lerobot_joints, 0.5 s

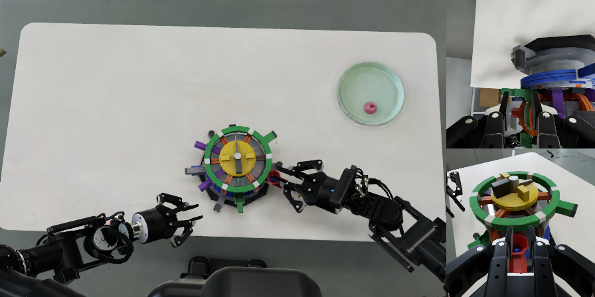R joints 35 -51 22 99 -122 -6 21, 336 -96 186, 37 83 -41, 90 -43 -5, 22. L joints -32 53 -3 -112 -49 -3 2, 240 105 109, 31 -74 -59, 92 39 0, 27. Camera 140 29 1358, 21 1 -98, 5 -100 0
{"right_j1.pos": 34.5, "right_j2.pos": -51.5, "right_j3.pos": 22.0, "right_j4.pos": 98.6, "right_j5.pos": -121.8, "right_j6.pos": -5.5, "right_j7.pos": 21.4, "right_grip.pos": 25, "left_j1.pos": -31.7, "left_j2.pos": 52.9, "left_j3.pos": -2.7, "left_j4.pos": -111.6, "left_j5.pos": -48.7, "left_j6.pos": -3.4, "left_j7.pos": 2.1, "left_grip.pos": 31}

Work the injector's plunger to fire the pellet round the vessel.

{"right_j1.pos": 32.4, "right_j2.pos": -52.1, "right_j3.pos": 25.6, "right_j4.pos": 97.9, "right_j5.pos": -104.1, "right_j6.pos": -0.6, "right_j7.pos": 18.0, "right_grip.pos": 0, "left_j1.pos": -31.7, "left_j2.pos": 52.9, "left_j3.pos": -2.7, "left_j4.pos": -111.6, "left_j5.pos": -48.7, "left_j6.pos": -3.4, "left_j7.pos": 2.1, "left_grip.pos": 31}
